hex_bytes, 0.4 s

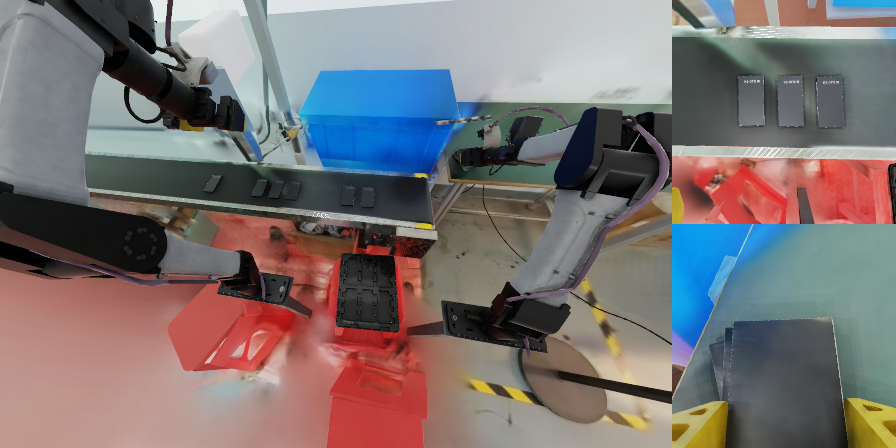R 476 533 597, -11 63 77, 99 1 13, 48. L -286 233 409, 5 86 50, 99 2 -13, 94. Camera 546, -7 86 51, 100 8 0

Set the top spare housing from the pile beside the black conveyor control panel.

8AD6AA50075B81A87799D800800800800800800000
